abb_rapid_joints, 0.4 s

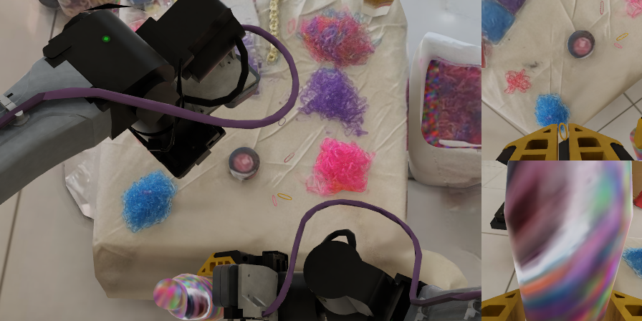R joints 66 100 18 61 -24 -13, 90 57 288, -2 95 -32, 100 5 7, 47. L joints -41 95 82 -67 2 3, 250 87 370, 11 -13 -99, -70 -72 2, 3. Camera 1 3 1080, 31 3 -95, 6 -100 -1
T_ROB_R: MoveAbsJ [66.0,99.6,18.4,60.7,-23.9,-13.2], vmax, fine, tool0;
T_ROB_R: g_MoveTo 46.9;
T_ROB_L: MoveAbsJ [-41.1,94.8,82.1,-67.4,1.5,3.2], vmax, fine, tool0;
T_ROB_L: g_MoveTo 3.3;

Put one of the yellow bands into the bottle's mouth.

T_ROB_R: g_MoveTo 3.5;
T_ROB_L: MoveAbsJ [-55.8,73.2,80.9,-79.4,4.3,11.5], vmax, fine, tool0;
T_ROB_L: g_MoveTo 0.0;
